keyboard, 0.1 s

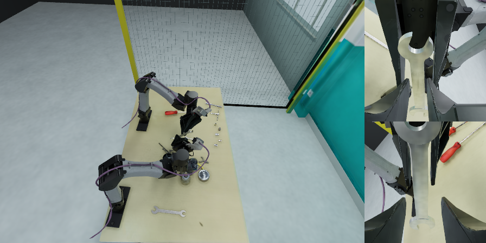R -9 796 539, 9 1 100, 69 73 -7, 37. L 18 770 555, -9 1 -100, -69 -72 6, 18. Camera 1057, 0 77 63, 100 -1 0

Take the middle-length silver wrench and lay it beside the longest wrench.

R> a1 r1 s1 x37 L> d1 f1 x18
